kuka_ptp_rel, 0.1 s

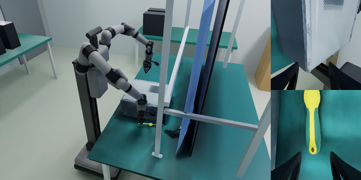R joints -66 12 -107 -55 117 40 10, 400 -102 57, -4 7 -100, 36 -93 -8, 45. L joints -69 78 -88 -77 80 53 -62, 276 371 237, 5 -72 -69, 5 -69 72, 45. Camera 774 -1207 1153, -29 77 -56, 93 36 0

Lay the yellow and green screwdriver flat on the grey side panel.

R: PTP_REL {A1 -0.02, A2 -0.06, A3 -0.04, A4 0.10, A5 0.03, A6 0.00, A7 -0.06}
R: GRIP(45.2)
L: GRIP(45.2)
